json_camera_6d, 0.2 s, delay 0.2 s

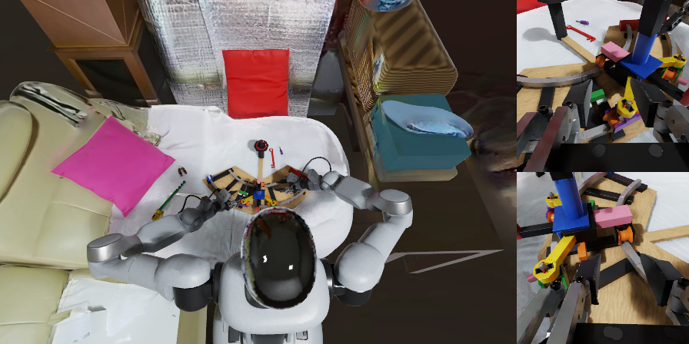R 99 75 1407, -83 10 56, 24 -83 51, 43. L -99 113 1347, 65 -31 69, 70 60 -39, 43. Camera 1396, -1 -47 -88
{"right": {"position": [0.099, 0.075, 1.407], "rotation": [-0.511, -0.556, -0.656, 0.241, -0.825, 0.511], "gripper": 0.043}, "left": {"position": [-0.099, 0.113, 1.347], "rotation": [0.297, -0.739, -0.605, 0.699, 0.600, -0.390], "gripper": 0.043}}

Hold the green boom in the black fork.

{"right": {"position": [0.104, 0.044, 1.419], "rotation": [-0.495, -0.617, -0.611, 0.385, -0.787, 0.483], "gripper": 0.044}, "left": {"position": [-0.150, 0.110, 1.353], "rotation": [0.361, -0.788, -0.498, 0.718, 0.576, -0.390], "gripper": 0.044}}
